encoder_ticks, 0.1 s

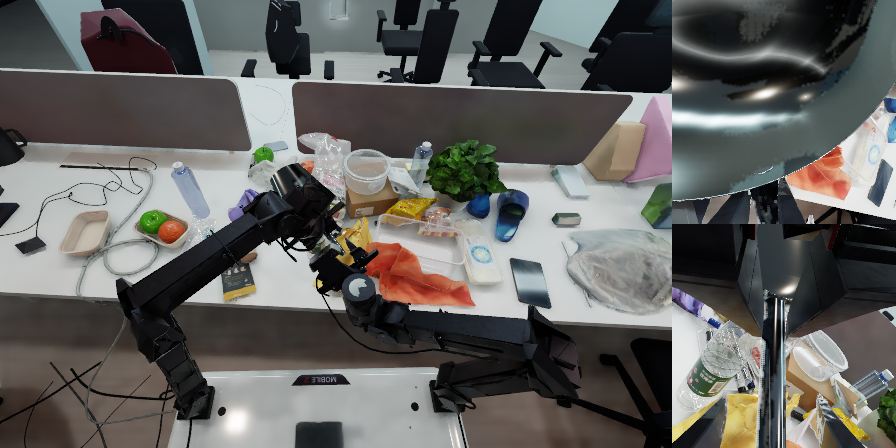R joints 63 75 38 29 49 -32, 283 -41 238, 96 24 -11, 26 -76 60, 55. L joints -49 98 105 -60 -12 -74, 321 -6 264, 52 -30 -80, 34 -79 52, 17. Camera -128 -14 840, 63 -3 -78, -3 -100 2
2769,2896,2475,2372,2604,1685,55,1495,3168,3242,1371,1914,1211,17

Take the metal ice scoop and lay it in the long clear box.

2769,2896,2475,2373,2603,1685,51,1495,3167,3242,1371,1914,1211,0
